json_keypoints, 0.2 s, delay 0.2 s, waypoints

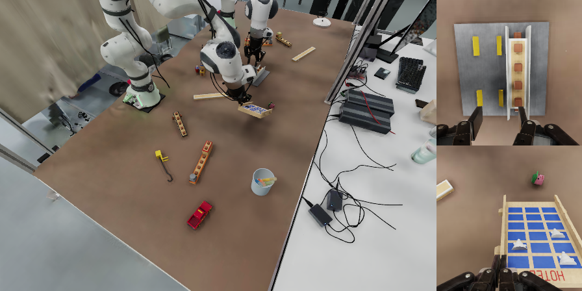R 575 -426 158, 9 36 -93, 100 -5 8, 5. L 463 -12 111, -2 -4 -100, 100 -10 -1, 50. Camera 850 -1135 850, -29 50 -82, 87 49 -1
{"right": {"points": [564.2, -468.8, 269.5, 562.5, -425.5, 156.8, 587.8, -426.8, 158.8]}, "left": {"points": [465.1, -7.1, 230.9, 498.1, -15.7, 110.6, 428.5, -8.9, 111.4]}}

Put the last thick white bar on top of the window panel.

{"right": {"points": [552.1, -434.5, 289.0, 555.7, -413.8, 170.4, 575.9, -413.4, 172.8]}, "left": {"points": [404.7, 46.0, 220.7, 438.3, 34.9, 101.0, 369.3, 36.5, 101.4]}}
